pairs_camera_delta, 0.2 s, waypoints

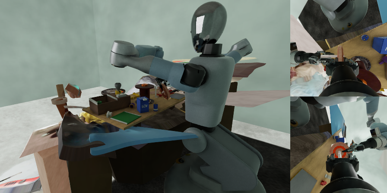R 191 -62 1265, -88 43 -22, -33 -86 -39, 65. L 143 -57 1241, 23 76 61, -88 43 -20, 26. Camera 1052, -1 -96 -29

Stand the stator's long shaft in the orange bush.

R: position x=+17 y=-8 z=+4 rotation rx=-0.1 ry=+0.0 rz=-0.1 grip=+1 | L: position x=+0 y=+0 z=+0 grip=-26
